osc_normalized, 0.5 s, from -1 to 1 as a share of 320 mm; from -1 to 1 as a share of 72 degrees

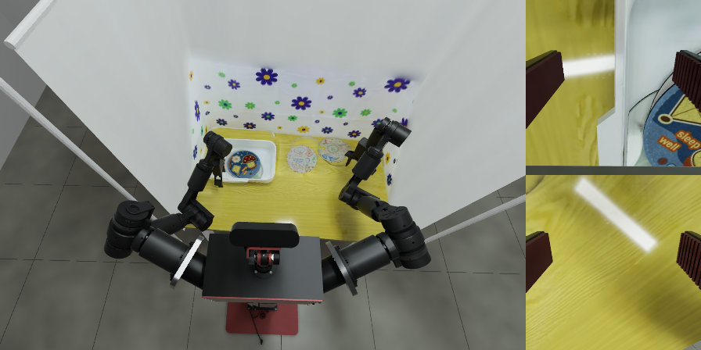R 449 -436 131, -1 -1 -100, -68 -73 2, 86. L 421 224 60, 0 0 -100, 100 -2 0, 79. Camera -183 3 1285, 46 1 -89, 3 -100 0

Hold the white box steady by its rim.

[0.000, 0.000, 0.000, 0.000, 0.000, 0.000, -1.00, 0.000, 0.000, 0.000, 0.000, 0.000, 0.002, 1.00]
